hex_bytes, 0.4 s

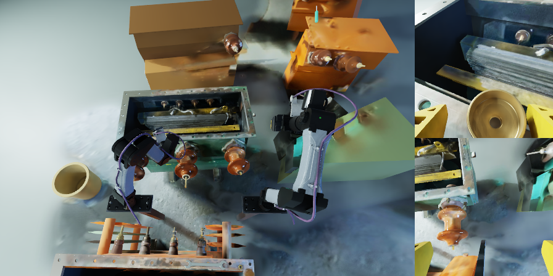R 337 689 413, 2 88 47, 100 0 -4, 93. L -267 1003 521, -43 41 81, 89 3 45, 65. Camera 1767, 1 89 45, 100 -1 0

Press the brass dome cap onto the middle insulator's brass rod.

8008008008008008000008008018037F37FE800626
